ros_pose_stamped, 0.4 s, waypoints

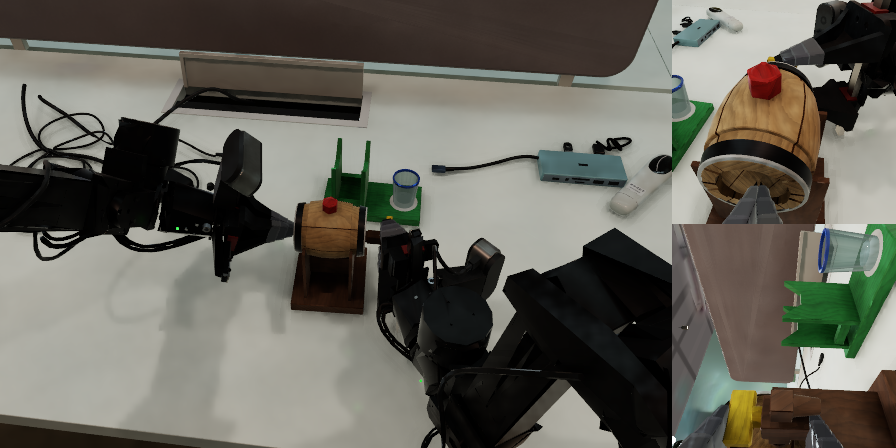R 429 -63 96, 93 36 1, 1 0 -100, 38. L 426 54 101, 18 -93 -33, -98 -19 2, 0. Camera -37 -53 611, 68 7 -73, 11 -99 0
right_pose: {position: {x: 0.4289, y: -0.0629, z: 0.0961}, orientation: {x: -0.580, y: 0.396, z: -0.402, w: 0.588}}
right_gripper: {position: 0.0385}
left_pose: {position: {x: 0.4265, y: 0.0536, z: 0.1007}, orientation: {x: 0.634, y: -0.515, z: 0.442, w: 0.372}}
left_gripper: {position: 0.0000}

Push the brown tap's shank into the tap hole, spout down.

right_pose: {position: {x: 0.4281, y: -0.0534, z: 0.0962}, orientation: {x: -0.582, y: 0.394, z: -0.399, w: 0.589}}
right_gripper: {position: 0.0271}
left_pose: {position: {x: 0.4285, y: 0.0526, z: 0.1008}, orientation: {x: 0.634, y: -0.516, z: 0.445, w: 0.366}}
